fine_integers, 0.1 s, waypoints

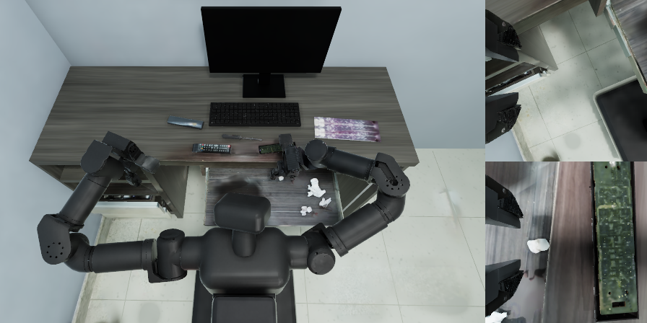R 370 -172 62, 19 2 -98, 11 -99 0, 45. L 320 408 173, 0 0 -100, -91 42 0, 45. Camera -148 3 1159, 48 0 -88, 0 -100 0
37038,-17231,6217,-31132,-1698,-2936,4521,31973,40775,17299,16863,-26465,-6,4453

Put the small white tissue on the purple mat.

38468,-17567,2155,-30875,-3263,-3083,4611,31984,40853,17243,16907,-26483,81,4540
